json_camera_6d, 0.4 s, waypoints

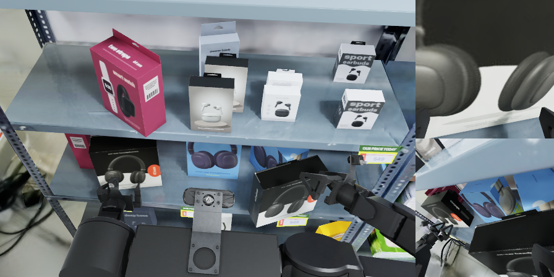R 285 101 973, -63 -39 67, 72 3 69, 94. L -291 163 1265, 8 -56 83, 100 6 -5, 98. Camera 1124, 0 -65 -76
{"right": {"position": [0.285, 0.101, 0.973], "rotation": [0.293, -0.918, -0.266, 0.719, 0.028, 0.694], "gripper": 0.094}, "left": {"position": [-0.291, 0.163, 1.265], "rotation": [0.017, -0.827, -0.562, 0.997, 0.057, -0.053], "gripper": 0.098}}

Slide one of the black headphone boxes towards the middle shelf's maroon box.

{"right": {"position": [0.337, 0.126, 1.026], "rotation": [0.448, -0.877, -0.171, 0.676, 0.208, 0.707], "gripper": 0.080}, "left": {"position": [-0.295, 0.136, 1.286], "rotation": [0.028, -0.825, -0.564, 0.997, 0.067, -0.048], "gripper": 0.099}}
